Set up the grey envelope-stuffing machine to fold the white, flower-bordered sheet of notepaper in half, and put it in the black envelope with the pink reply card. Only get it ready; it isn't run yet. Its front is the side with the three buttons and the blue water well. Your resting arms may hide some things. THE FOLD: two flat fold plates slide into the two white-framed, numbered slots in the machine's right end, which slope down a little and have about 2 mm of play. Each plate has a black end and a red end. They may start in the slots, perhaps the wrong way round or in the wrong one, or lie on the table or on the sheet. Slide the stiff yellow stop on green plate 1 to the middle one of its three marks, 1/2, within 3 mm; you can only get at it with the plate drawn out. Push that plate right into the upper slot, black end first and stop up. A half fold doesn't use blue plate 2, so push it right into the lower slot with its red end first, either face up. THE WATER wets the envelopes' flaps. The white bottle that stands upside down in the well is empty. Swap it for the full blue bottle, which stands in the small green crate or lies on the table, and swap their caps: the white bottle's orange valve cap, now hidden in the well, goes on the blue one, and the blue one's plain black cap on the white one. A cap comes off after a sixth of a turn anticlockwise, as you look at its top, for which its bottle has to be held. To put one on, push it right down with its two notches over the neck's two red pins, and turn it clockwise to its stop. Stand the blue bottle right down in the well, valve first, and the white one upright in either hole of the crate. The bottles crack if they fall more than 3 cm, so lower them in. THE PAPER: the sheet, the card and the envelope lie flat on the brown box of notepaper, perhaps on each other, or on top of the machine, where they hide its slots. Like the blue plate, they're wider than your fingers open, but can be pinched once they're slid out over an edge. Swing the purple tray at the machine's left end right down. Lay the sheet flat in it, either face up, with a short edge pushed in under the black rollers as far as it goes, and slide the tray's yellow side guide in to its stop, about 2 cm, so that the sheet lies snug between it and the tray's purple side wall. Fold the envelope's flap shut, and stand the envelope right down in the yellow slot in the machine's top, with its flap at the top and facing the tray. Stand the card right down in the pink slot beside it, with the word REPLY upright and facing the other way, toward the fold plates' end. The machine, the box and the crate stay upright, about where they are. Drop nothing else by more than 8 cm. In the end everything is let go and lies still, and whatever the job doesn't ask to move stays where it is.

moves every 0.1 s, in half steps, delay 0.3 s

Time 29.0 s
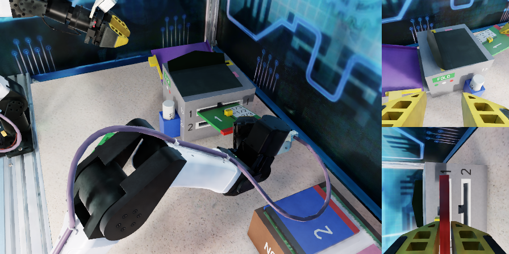C542 R537629398505525597510596475008 L462599446591542504504500400033

R536500508503512498493
R536500508503512498493
R530502510503514498493
R521502512503514498493
R517504513502516496493
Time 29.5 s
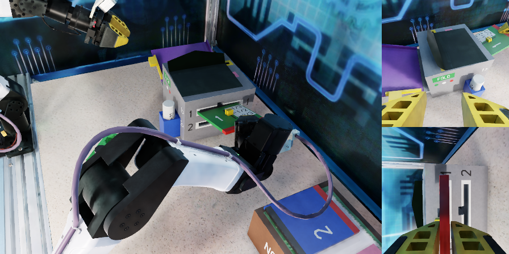C542 R538629399505525597509596475008 L462599446591542504504500400033

R511504515504518495493
R505506514504520495493
R497506512505520496493
R491504512504520495493
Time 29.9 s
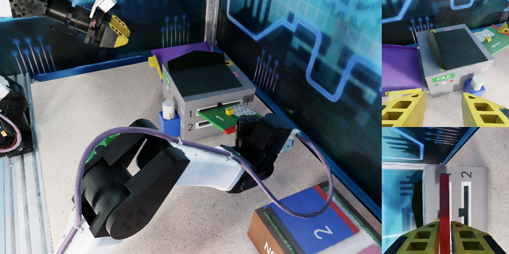C542 R539629399505525597509596475008 L462599446591542504504500400033

R486504508502518496493
R485502506499514496493
R485502506498510497493
R483502507498508497493
